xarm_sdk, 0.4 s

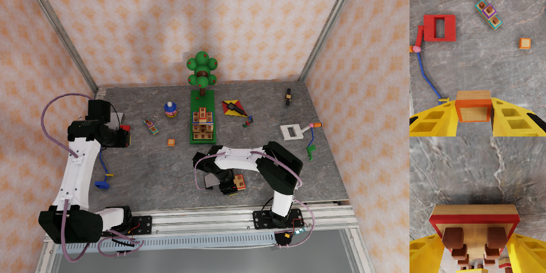R 153 -127 26, 1 -36 -93, 99 11 -4, 63. L 270 299 221, 41 -2 -91, -6 -100 0, 31. Camera -175 4 956, 52 -3 -85, -5 -100 0
right.set_servo_cartesian([153.2, -126.5, 26.0, -177.7, 21.0, 97.2])
right.set_gripper_position(577)
left.set_servo_cartesian([270.0, 299.1, 221.0, -179.8, -24.4, -3.7])
left.set_gripper_position(280)

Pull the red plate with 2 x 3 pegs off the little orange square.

right.set_servo_cartesian([159.1, -121.0, 22.4, -179.3, 19.5, 96.7])
right.set_gripper_position(257)
left.set_servo_cartesian([270.1, 299.0, 221.2, -179.8, -24.5, -3.7])
left.set_gripper_position(0)
